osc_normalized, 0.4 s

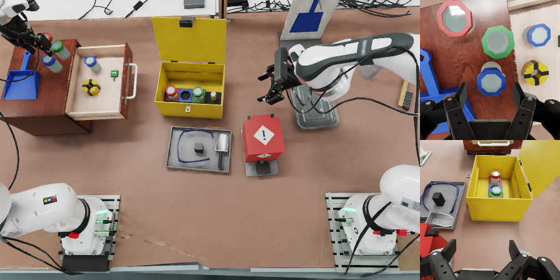R 455 -149 171, 7 70 -71, 99 -10 0, 88. L 563 646 302, 3 0 -100, -19 -98 -1, 66. Camera -39 5 1038, 32 4 -95, -1 -100 -5

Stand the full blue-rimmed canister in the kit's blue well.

[0.000, 0.000, 0.000, 0.000, 0.000, 0.000, -0.99, 0.035, -0.076, 0.165, 0.102, -0.144, -0.395, -0.72]
